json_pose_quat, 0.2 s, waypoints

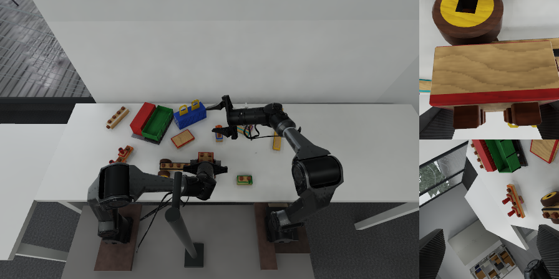R 331 -54 245, 24 88 -42, -51 -25 -82, 83. L 231 -25 97, 73 0 -68, 1 100 1, 63. Camera -175 -37 889, 54 0 -84, 0 -100 0
{"right": {"position": [0.331, -0.054, 0.245], "rotation": [0.539, -0.789, 0.291, 0.048], "gripper": 0.083}, "left": {"position": [0.231, -0.025, 0.097], "rotation": [0.401, 0.007, 0.916, 0.003], "gripper": 0.063}}

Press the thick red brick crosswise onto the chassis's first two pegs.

{"right": {"position": [0.330, -0.054, 0.245]}, "left": {"position": [0.226, -0.022, 0.077], "rotation": [0.384, 0.010, 0.923, 0.015], "gripper": 0.022}}
